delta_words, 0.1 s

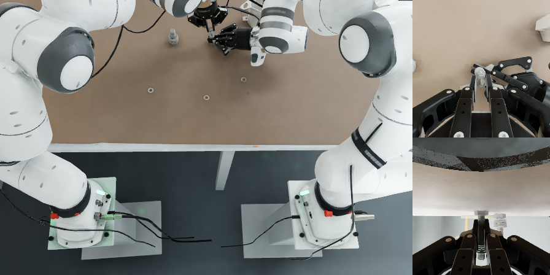R 35 961 776, -85 41 33, -36 1 -93, 10. L 29 893 771, 16 98 14, 98 -17 7, 18. Camera 985, 1 93 37, 100 -2 0

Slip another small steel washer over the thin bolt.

R right 1 down 6 near 2 tipright 1 close 10 L right 2 down 3 away 2 tipaway 0 close 18
